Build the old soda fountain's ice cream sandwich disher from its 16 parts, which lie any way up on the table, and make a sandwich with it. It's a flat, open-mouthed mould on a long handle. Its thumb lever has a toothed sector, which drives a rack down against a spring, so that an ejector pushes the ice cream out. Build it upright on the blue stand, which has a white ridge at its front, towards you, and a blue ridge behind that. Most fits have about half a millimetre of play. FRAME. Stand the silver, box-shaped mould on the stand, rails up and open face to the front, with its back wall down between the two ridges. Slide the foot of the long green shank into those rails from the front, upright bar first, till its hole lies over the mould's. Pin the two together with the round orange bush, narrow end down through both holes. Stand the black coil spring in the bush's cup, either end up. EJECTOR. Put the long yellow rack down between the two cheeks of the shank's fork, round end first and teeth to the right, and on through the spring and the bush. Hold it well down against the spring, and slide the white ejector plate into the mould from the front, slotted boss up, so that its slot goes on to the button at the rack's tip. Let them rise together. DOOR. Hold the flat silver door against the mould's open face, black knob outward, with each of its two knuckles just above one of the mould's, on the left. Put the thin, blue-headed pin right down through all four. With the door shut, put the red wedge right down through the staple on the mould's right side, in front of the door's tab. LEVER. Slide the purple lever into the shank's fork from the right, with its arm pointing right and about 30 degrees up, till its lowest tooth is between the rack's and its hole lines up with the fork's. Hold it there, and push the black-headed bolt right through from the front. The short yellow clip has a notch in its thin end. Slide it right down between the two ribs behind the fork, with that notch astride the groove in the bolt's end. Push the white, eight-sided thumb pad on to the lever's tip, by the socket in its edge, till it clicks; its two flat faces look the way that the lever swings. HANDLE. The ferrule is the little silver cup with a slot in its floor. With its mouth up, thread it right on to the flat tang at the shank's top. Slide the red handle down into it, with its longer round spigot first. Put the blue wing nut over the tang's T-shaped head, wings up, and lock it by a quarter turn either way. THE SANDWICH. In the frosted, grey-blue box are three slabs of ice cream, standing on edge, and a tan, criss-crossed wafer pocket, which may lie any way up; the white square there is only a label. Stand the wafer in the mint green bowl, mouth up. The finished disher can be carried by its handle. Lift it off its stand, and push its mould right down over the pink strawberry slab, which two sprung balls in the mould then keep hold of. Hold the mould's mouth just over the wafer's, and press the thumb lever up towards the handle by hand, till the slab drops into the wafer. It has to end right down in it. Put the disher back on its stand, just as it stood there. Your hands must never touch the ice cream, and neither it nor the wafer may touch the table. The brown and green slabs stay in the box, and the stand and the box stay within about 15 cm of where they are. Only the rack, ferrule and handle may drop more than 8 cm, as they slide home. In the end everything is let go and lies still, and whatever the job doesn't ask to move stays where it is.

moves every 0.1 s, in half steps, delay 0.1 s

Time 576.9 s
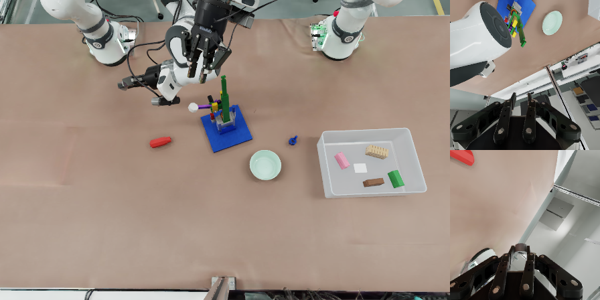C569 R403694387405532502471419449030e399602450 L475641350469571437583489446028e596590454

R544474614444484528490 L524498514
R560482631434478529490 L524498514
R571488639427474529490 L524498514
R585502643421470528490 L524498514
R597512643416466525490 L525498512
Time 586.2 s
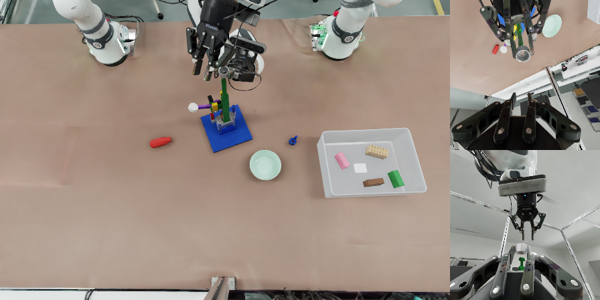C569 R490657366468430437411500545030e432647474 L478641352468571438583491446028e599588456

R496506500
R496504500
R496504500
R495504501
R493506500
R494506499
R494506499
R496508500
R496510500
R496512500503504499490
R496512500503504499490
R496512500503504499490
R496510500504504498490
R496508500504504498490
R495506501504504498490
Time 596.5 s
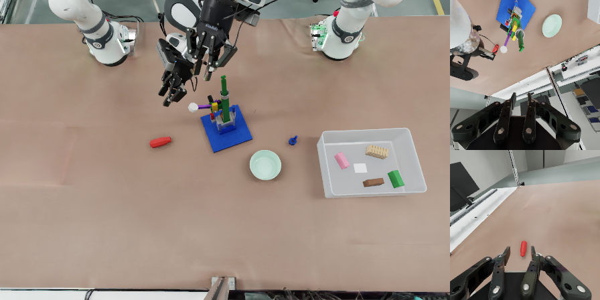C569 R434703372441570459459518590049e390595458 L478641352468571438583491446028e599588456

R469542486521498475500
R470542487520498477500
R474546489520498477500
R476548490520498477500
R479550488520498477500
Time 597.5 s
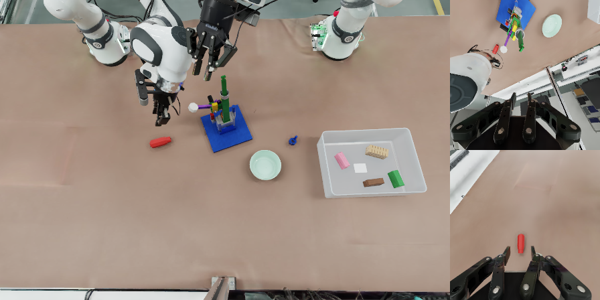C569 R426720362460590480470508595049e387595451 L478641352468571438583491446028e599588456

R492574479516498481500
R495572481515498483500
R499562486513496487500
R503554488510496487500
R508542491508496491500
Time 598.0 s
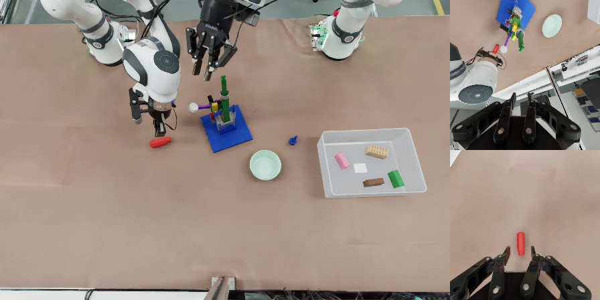C569 R424732357469595489473503596049e391598446 L478641352468571438583491446028e599588456

R510536492505496491500
R510530492505494491500
R509528493505494491500
R506524494504494493500
R506520494503494495500
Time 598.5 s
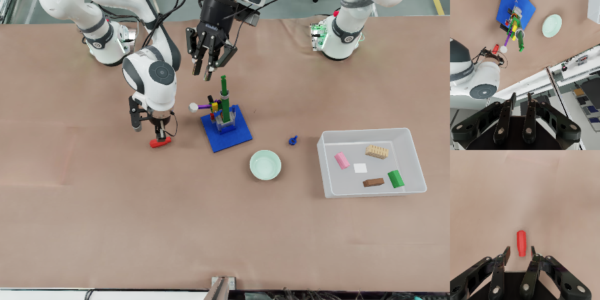C569 R424737356473596492474501597049e393601443 L478641352468571438583491446028e599588456

R506514497503494495500
R507510500502494497500
R507506500502492497500
R508506502501492498500
R508506502501494498500
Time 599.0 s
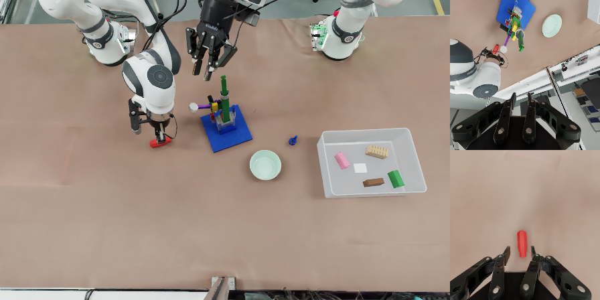C569 R424738355474596493474500597049e394601442 L478641352468571438583491446028e599588456

R506506501501494498500
R506506501501494498500
R505506503501494498500
R505504503501494498500
R505504503501494498500
R505504503501494498500
R505504503501494498500
R505504503501494498500
R503504502501494498500
R502504501
R499504502
R499504502
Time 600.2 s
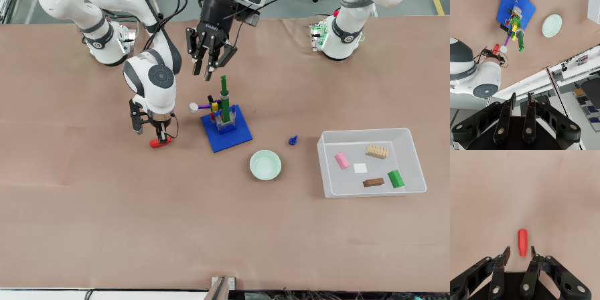C569 R425738355474596493472500596049e394602442 L478641352468571438583491446028e599588456

hold
hold
hold
hold
hold
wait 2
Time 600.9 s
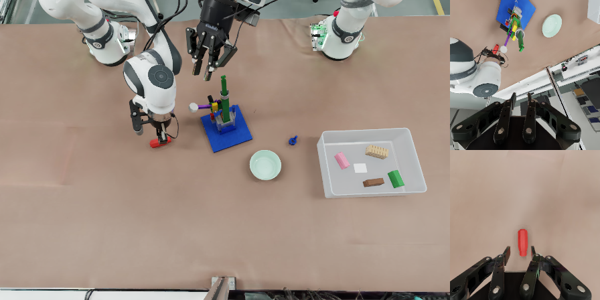C569 R425739355475596492471500596049e394602442 L478641352468571438583491446028e599588456

hold
hold
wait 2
R496504500501500498514
R489510498501500498514
R477526496500500500513
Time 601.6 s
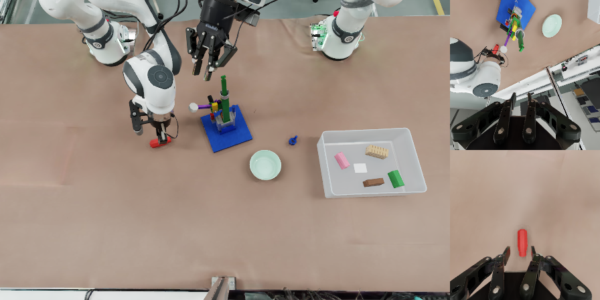C569 R425739355475597493471500596062e394602441 L478641352468571438583491446028e599588456

R466538491
R461550491
R460556488
R468552488
R476546490
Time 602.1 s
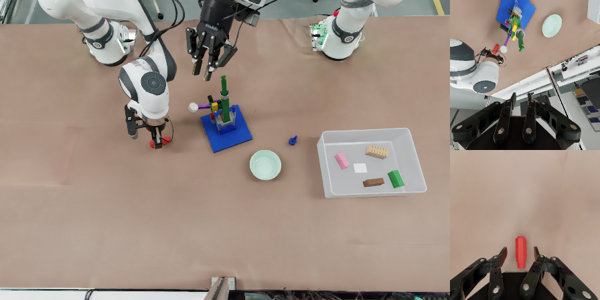C569 R418747354476597493471500596063e395604439 L478641352468571438583491446028e599588456

R488538493
R496530495
R499522497
R499514497
R500508496
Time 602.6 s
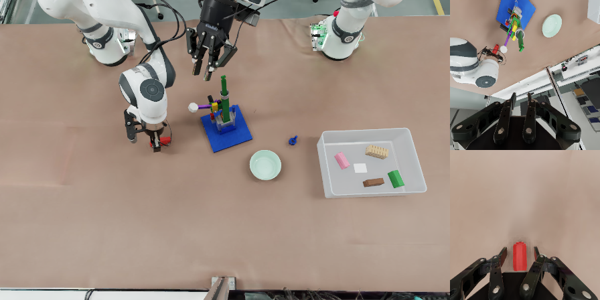C569 R416752354475597493471500596063e397606436 L478641352468571438583491446028e599588456

R500504496
R500502496
R502502497
R502502497
R502502497
R502502497
R502502497
R502502497
R500502496
R500502496
R500502496
R502500497
R502500497
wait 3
R501502498
R499504497
R498506499
R498506499
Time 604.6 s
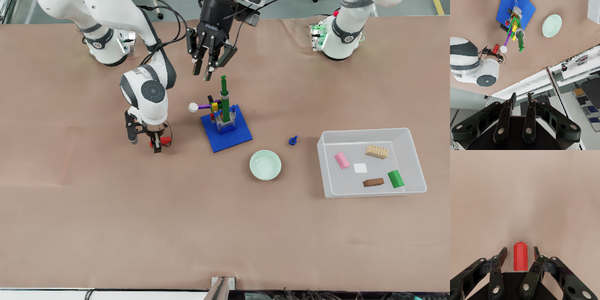C569 R416753353475597493471500596063e398607436 L478641352468571438583491446028e599588456

R500506500
R501504498
R501502498498500499460
R501502498498500499460
R500500500498500499460
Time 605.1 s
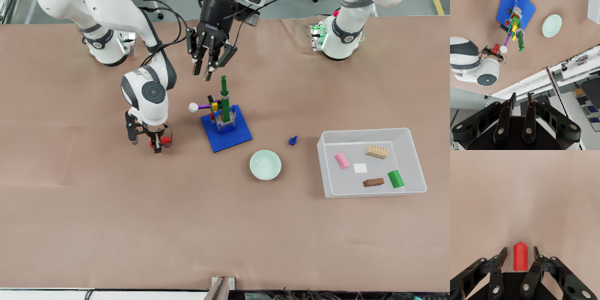C569 R416754353475597492471500596046e399608436 L478641352468571438583491446028e599588456

R499500502500500500460
R499500502500500500468
R499500502500500500468
R499500502500500500468
hold
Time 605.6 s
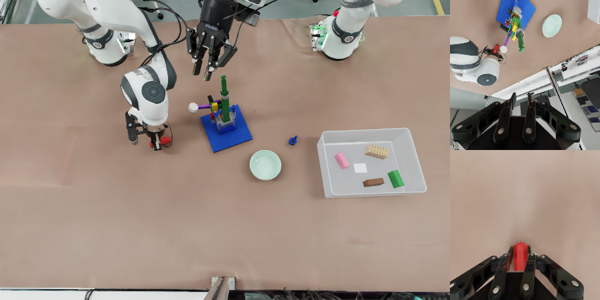C569 R416754353475597492471500596032e399608436 L478641352468571438583491446028e599588456

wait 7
R499494502 L503504506507490504500
R499490502 L507508511516480509500
R501468503503498499490 L513516526534458518500
R502448504504496498490 L515518541549442527500
R511418504515484495490 L515520553561428531500
R518392508524474491490 L512520558566422534500
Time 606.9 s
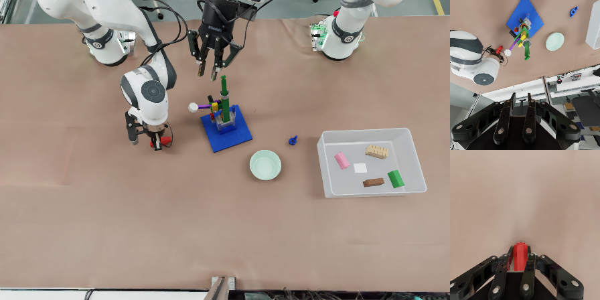C569 R417752352476597492468500595032e396606436 L483645355477580445595508471028e599588456

R531372511536460482490 L509520556569418533500
R542364515545452475490 L503520555569416533500
R553358517548442466490 L498522550570412532500
R560358517548434458490 L494524545572410531500
R566362518543430451490 L493524540573408526500
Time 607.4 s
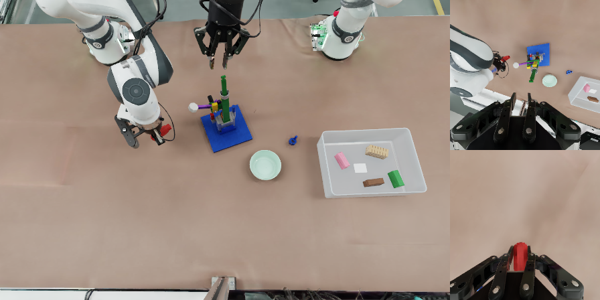C569 R425730354492599513438485577032e386600436 L489648366485594470591526534028e598589455

R570366518537428445490 L490522536574410525500
R570376518530430441490 L489518531571414521500
R568382519524434440490 L487514530568418519500
R562394518518440441490 L487510527563426516500
R557400517513446443490 L485506526560432517500
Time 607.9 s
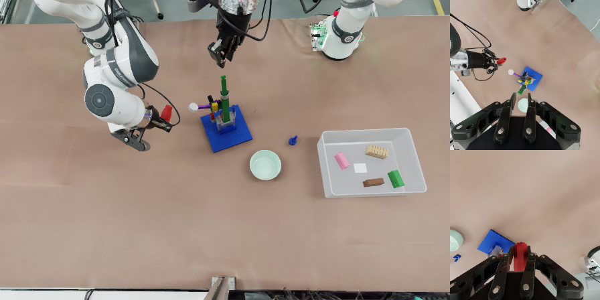C569 R438708356519592533408505540032e379598434 L493652373482598502553508585028e596590451

R553408517507450444490 L484502523555438514500
R553412517505454445490 L483500520551444512500
R552412519499456442490 L483498520549450511500
R552412519498456441490 L482498519547452511500
R553410520492456435490 L481498517547452511500
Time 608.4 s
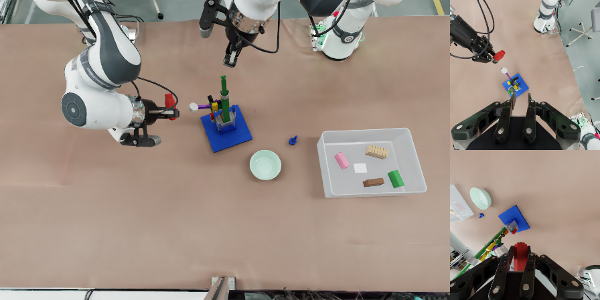C569 R449693357541580543409541511032e376598432 L495654377474594522518482597028e596591448

R553406520488456430490 L484500516549452511500
R559400523480456423490 L487502518552452510500
R562394525474458418490 L491504520552452510500
R564390529465460410490 L492504521553452508500
R567388532459460404490 L492502521553452508500
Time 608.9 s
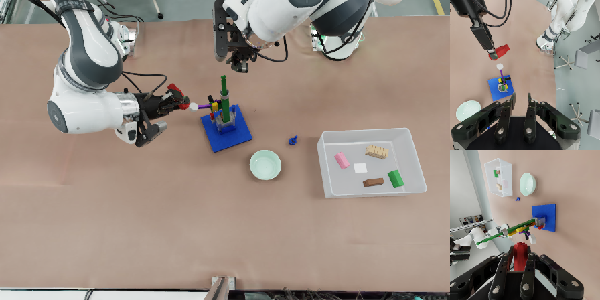C569 R462677358566559547443580480032e374597431 L496655380463585538489455589028e597591446

R563392535452466404490 L494500522553454508500
R559396537449472405490 L494498522553454508500
R555404537446478410490 L497496521558454508500
R551408539446484415490 L498496522559452509500
R545418538448490423490 L502494524567450509500
